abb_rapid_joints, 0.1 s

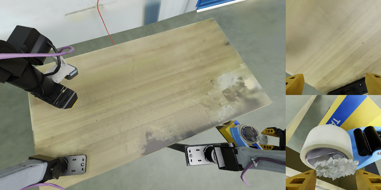R joints -87 106 64 -65 -11 25, 41 -552 30, 17 31 -94, -91 41 -3, 45. L joints -15 85 78 -82 0 16, 241 248 172, 0 0 -100, -50 -86 0, 70. Camera 88 -6 610, 31 -5 -95, -7 -100 3
T_ROB_R: MoveAbsJ [-87.5,106.0,63.8,-65.4,-10.5,25.1], vmax, fine, tool0;
T_ROB_R: g_MoveTo 45.0;
T_ROB_L: MoveAbsJ [-14.8,85.3,77.7,-82.2,0.1,15.6], vmax, fine, tool0;
T_ROB_L: g_MoveTo 69.9;

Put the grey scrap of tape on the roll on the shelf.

T_ROB_R: MoveAbsJ [-91.1,108.1,67.6,-67.7,-7.8,23.1], vmax, fine, tool0;
T_ROB_R: g_MoveTo 0.0;
T_ROB_L: g_MoveTo 70.6;
